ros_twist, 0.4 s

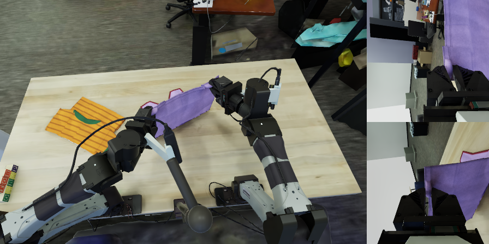R 349 -154 281, 85 42 -32, -29 -14 -95, 11. L 250 60 282, 91 -34 -23, -29 -12 -95, 12. Camera -112 -20 851, 48 -3 -87, -8 -100 -1

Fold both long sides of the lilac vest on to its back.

right_twist: {linear: {x: 0.000, y: -0.001, z: -0.002}, angular: {x: -0.01, y: 0.01, z: 0.00}}
right_gripper: {position: 0.000}
left_twist: {linear: {x: 0.000, y: 0.001, z: 0.001}, angular: {x: 0.00, y: 0.00, z: 0.00}}
left_gripper: {position: 0.028}
